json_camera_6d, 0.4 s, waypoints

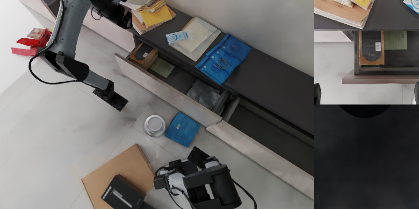R 126 374 824, 24 23 94, -28 -91 30, 76. L -159 -376 649, 27 -10 96, 83 53 -18, 98. Camera 959, 0 -31 -95
{"right": {"position": [0.126, 0.374, 0.824], "rotation": [-0.930, 0.333, 0.157, -0.277, -0.914, 0.295], "gripper": 0.076}, "left": {"position": [-0.159, -0.376, 0.649], "rotation": [0.492, -0.842, -0.222, 0.829, 0.531, -0.177], "gripper": 0.098}}

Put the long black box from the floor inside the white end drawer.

{"right": {"position": [0.132, 0.375, 0.824], "rotation": [-0.926, 0.334, 0.175, -0.269, -0.911, 0.314], "gripper": 0.068}, "left": {"position": [-0.159, -0.376, 0.649], "rotation": [0.492, -0.842, -0.223, 0.829, 0.531, -0.177], "gripper": 0.098}}
